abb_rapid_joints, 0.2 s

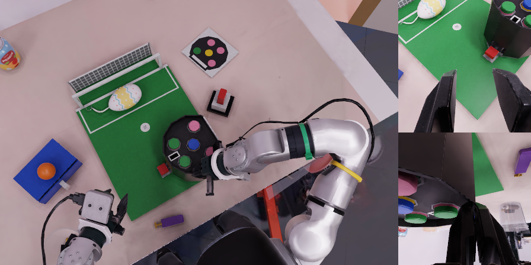R joints -106 -77 91 -35 -70 -42 9, 242 -45 116, 30 50 -81, -87 50 -1, 2. L joints -84 108 -77 -35 -94 23 -14, 278 127 164, 56 -59 -58, -72 -69 1, 34. Camera 93 36 915, 27 -17 -95, -52 -85 0
T_ROB_R: MoveAbsJ [-106.3,-76.8,90.5,-34.7,-70.5,-42.2,9.1], vmax, fine, tool0;
T_ROB_R: g_MoveTo 2.5;
T_ROB_L: MoveAbsJ [-83.5,108.1,-77.5,-34.9,-93.6,23.4,-13.8], vmax, fine, tool0;
T_ROB_L: g_MoveTo 34.3;

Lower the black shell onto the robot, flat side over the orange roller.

T_ROB_R: MoveAbsJ [-104.8,-76.3,91.1,-35.1,-72.1,-40.7,9.8], vmax, fine, tool0;
T_ROB_R: g_MoveTo 0.0;
T_ROB_L: g_MoveTo 32.5;
